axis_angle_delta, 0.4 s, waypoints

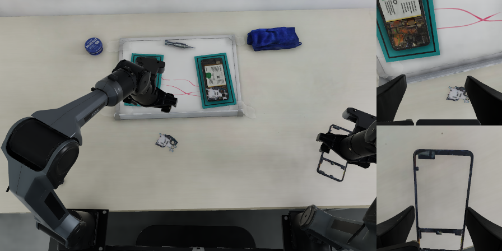R 196 -406 57, 8 -3 -100, -40 -91 -1, 73. L 337 119 73, 7 -2 -100, -25 -97 0, 85. Camera -2 1 847, 33 1 -94, 1 -100 -1

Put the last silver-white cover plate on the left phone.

right position: 7.6 9.5 1.7; rotation: -0.09 -0.07 0.99 9.5; gripper: 6.0
left position: -10.3 -3.3 -0.3; rotation: 0.04 0.15 -0.99 11.9; gripper: 8.6
